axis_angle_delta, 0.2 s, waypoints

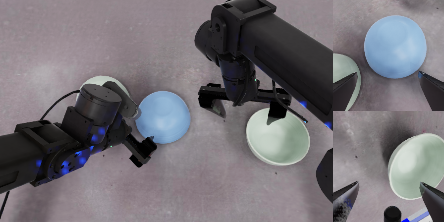R 361 -148 87, -13 -32 -94, -30 -89 34, 88. L 344 86 61, 55 -37 -75, -66 -74 -13, 88. Camera 79 4 604, 49 3 -87, 5 -100 0

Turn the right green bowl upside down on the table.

right position: 0.0 0.0 0.0; rotation: 0.47 -0.17 0.87 0.1; gripper: 8.9
left position: -0.3 -0.7 -0.4; rotation: -0.93 0.37 0.01 6.4; gripper: 8.9
